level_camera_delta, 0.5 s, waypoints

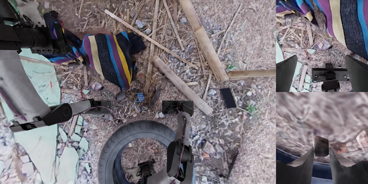R 101 778 -461, 6 99 -14, -28 15 95, 28. L -347 446 224, -1 87 49, 100 1 1, 87. Camera 854, 1 100 7, 100 -1 0

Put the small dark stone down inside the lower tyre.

R509535502503499497482 L500500500500500500500
